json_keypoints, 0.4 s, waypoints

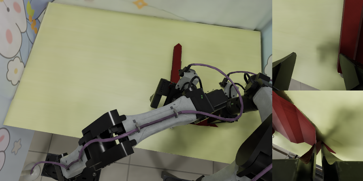R 272 -268 17, -4 41 -91, 4 -91 -41, 9. L 297 -66 87, 54 36 -77, 4 -92 -40, 87. Camera 88 -3 802, 30 6 -95, 18 -98 0
{"right": {"points": [277.4, -317.2, 126.2, 271.9, -254.9, 22.7, 273.0, -281.7, 10.7]}, "left": {"points": [232.4, -109.2, 179.0, 298.7, -115.5, 65.7, 294.5, -17.5, 108.4]}}

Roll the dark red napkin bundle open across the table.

{"right": {"points": [275.9, -317.2, 123.0, 269.9, -256.9, 18.9, 270.8, -275.0, 10.3]}, "left": {"points": [230.1, -109.1, 176.5, 298.8, -112.2, 64.5, 294.2, -15.5, 110.1]}}
